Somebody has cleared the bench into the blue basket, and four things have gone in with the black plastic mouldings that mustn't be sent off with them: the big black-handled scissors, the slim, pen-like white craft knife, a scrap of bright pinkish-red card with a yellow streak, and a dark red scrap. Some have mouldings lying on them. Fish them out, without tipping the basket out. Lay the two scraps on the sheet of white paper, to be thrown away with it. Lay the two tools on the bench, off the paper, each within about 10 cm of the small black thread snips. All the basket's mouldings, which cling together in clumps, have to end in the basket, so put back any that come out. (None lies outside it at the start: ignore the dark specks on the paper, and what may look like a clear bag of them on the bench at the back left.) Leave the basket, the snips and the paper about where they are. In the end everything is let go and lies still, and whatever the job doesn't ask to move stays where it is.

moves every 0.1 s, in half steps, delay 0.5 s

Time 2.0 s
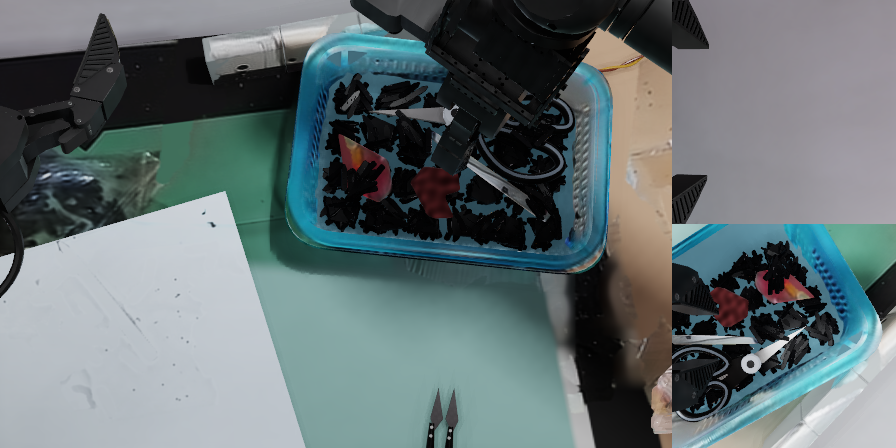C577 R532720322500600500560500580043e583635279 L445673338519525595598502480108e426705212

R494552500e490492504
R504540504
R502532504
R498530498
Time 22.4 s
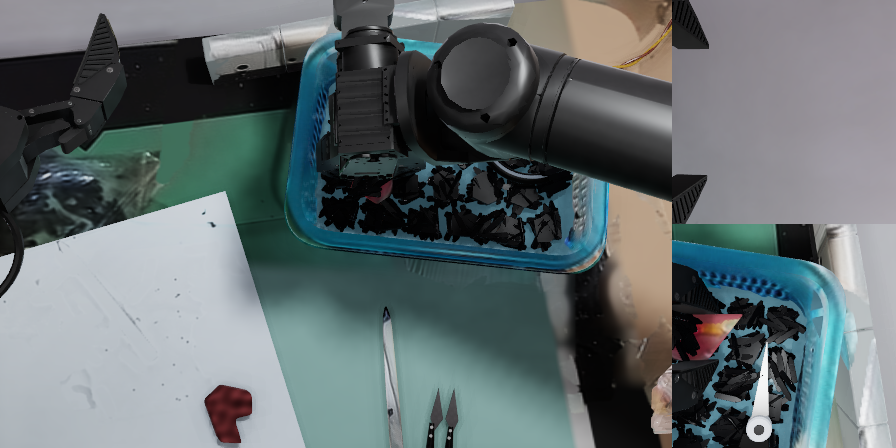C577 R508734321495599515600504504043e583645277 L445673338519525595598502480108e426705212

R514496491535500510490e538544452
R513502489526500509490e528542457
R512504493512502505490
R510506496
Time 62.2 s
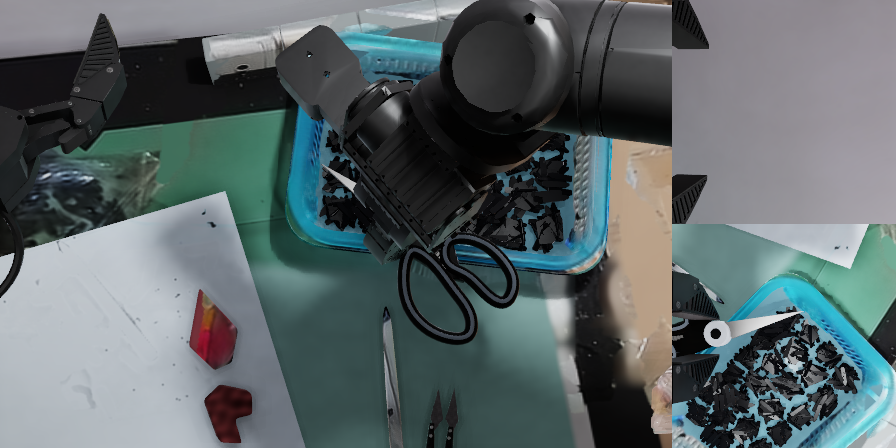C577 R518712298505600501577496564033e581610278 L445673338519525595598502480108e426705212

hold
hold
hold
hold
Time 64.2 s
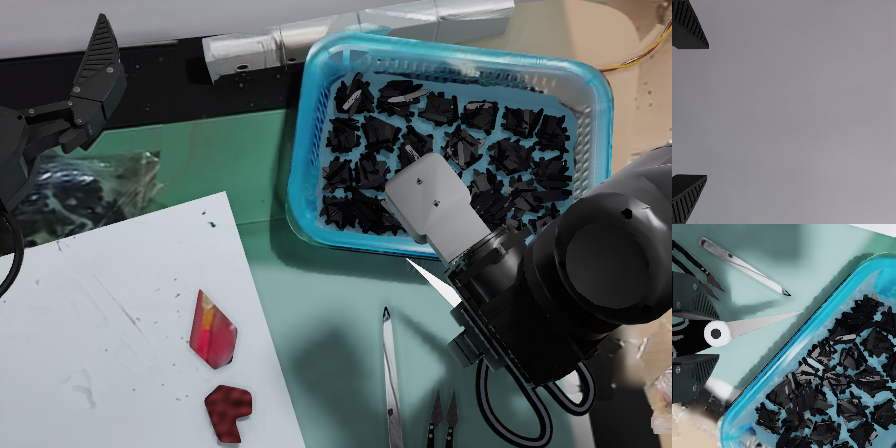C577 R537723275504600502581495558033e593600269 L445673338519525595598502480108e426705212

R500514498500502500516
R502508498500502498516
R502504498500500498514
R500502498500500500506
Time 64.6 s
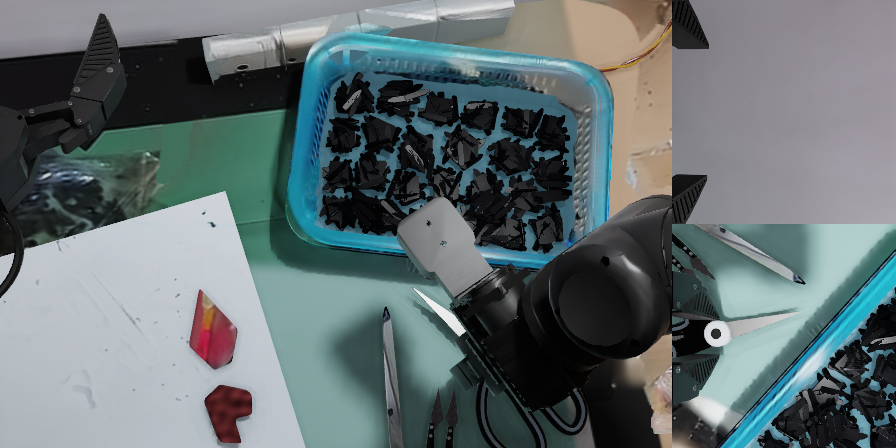C577 R539738273504600501581496558033e593610273 L445673338519525595598502480108e426705212

hold
hold
hold
hold
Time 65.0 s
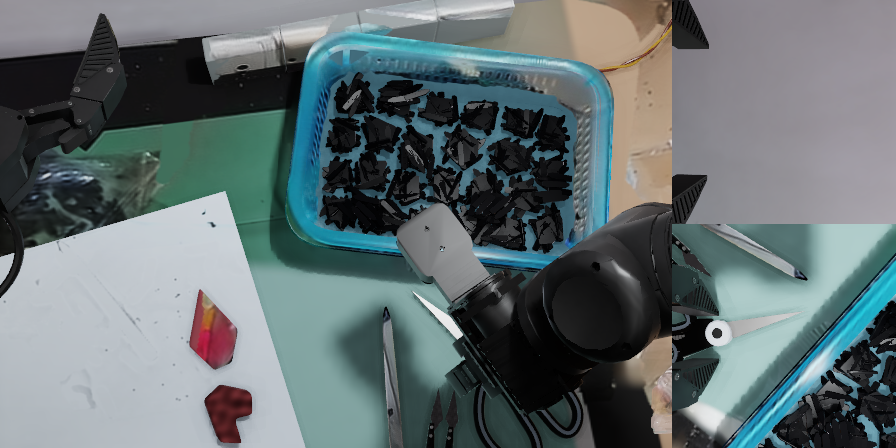C577 R539741272505600501582496558046e592613274 L445673338519525595598502480108e426705212

hold
R500474500
R498448500
R492424506
R492410506
R492420508
R493434510
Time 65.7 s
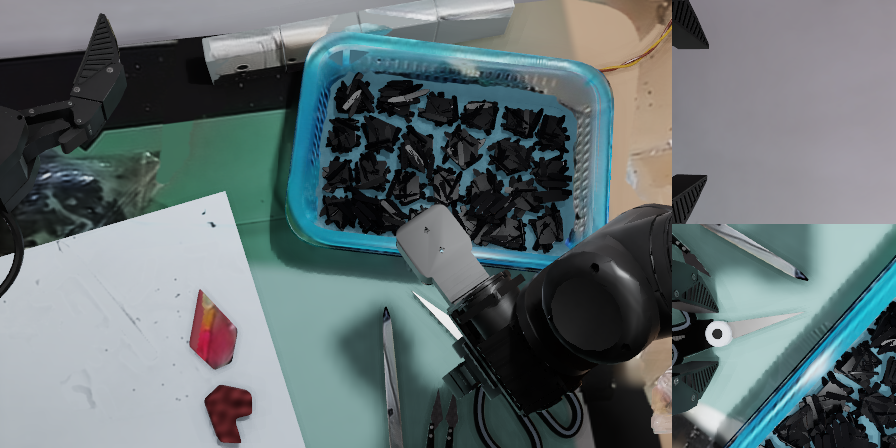C577 R539740271505600500582496557047e592611273 L445673338519525595598502480108e426705212

R496464508
R496486508
hold
hold
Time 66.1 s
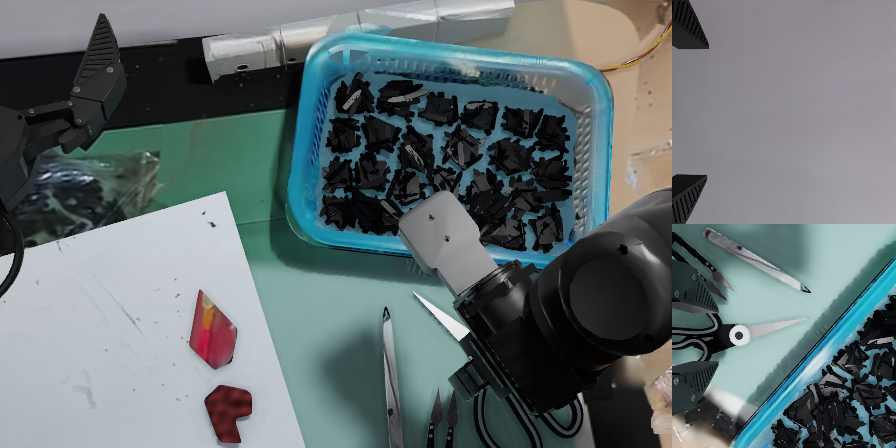C577 R539727271505600500582496557047e595603269 L445673338519525595598502480108e426705212

hold
hold
hold
hold
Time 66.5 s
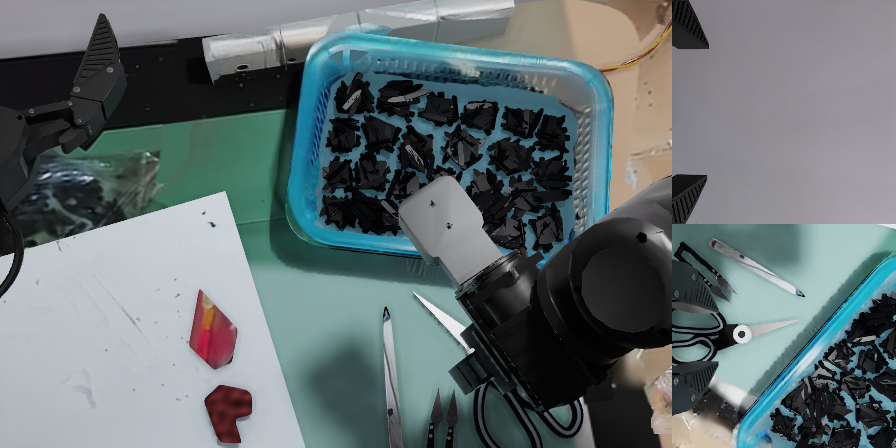C577 R538720272505600501582496557047e596599267 L445673338519525595598502480108e426705212

hold
hold
hold
hold
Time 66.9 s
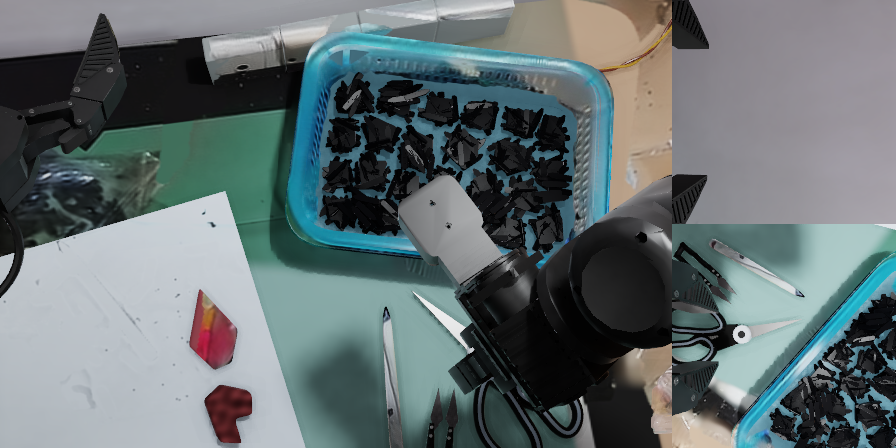C577 R538720272505600501582496557047e596599267 L445673338519525595598502480108e426705212

hold
hold
hold
hold
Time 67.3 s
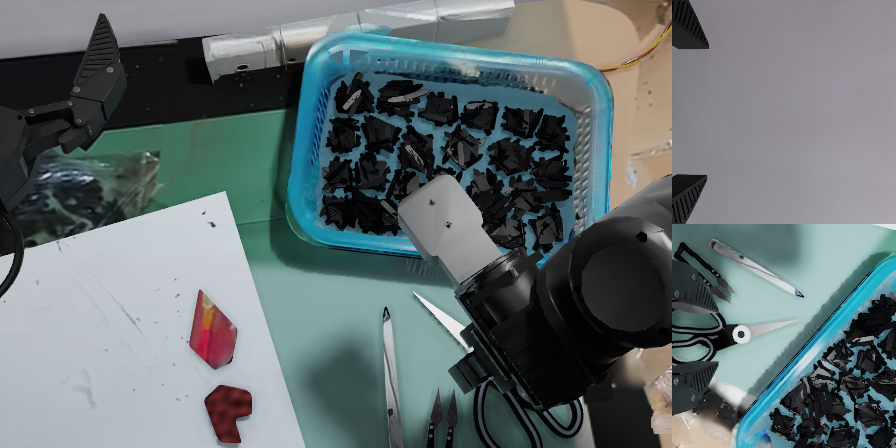C577 R538720272505600501582496557047e596598267 L445673338519525595598502480108e426705212

done
